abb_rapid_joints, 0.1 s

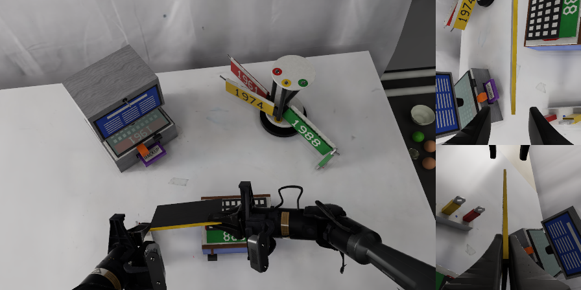R joints 29 84 -34 -71 -49 -2, 228 4 209, 24 93 -28, 69 4 72, 4. L joints -48 49 -37 24 39 34, 205 139 231, 67 -35 -65, -71 -4 -70, 33. Camera 3 7 944, 47 -3 -88, -11 -99 -2
T_ROB_R: MoveAbsJ [29.0,84.3,-34.4,-71.1,-48.9,-2.4], vmax, fine, tool0;
T_ROB_R: g_MoveTo 3.7;
T_ROB_L: MoveAbsJ [-47.8,49.0,-37.3,23.8,38.6,33.9], vmax, fine, tool0;
T_ROB_L: g_MoveTo 32.7;

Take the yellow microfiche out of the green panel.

T_ROB_R: MoveAbsJ [29.1,85.1,-34.7,-71.1,-48.8,-2.3], vmax, fine, tool0;
T_ROB_R: g_MoveTo 0.0;
T_ROB_L: g_MoveTo 34.1;
